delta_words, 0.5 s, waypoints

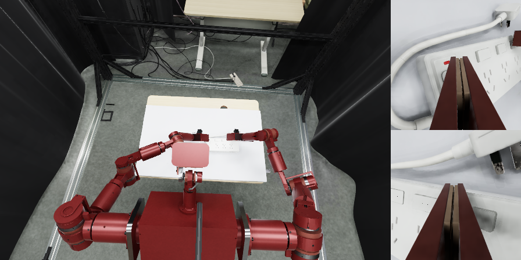R 217 1255 526, -43 85 30, 90 42 11, 0. L 65 1237 517, 63 74 25, 78 -58 -24, 0. Camera 1296, 0 91 42, 100 0 0

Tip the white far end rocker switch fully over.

R down 1 away 1 tipaway 0 L left 9 up 14 near 1 tipaway 0
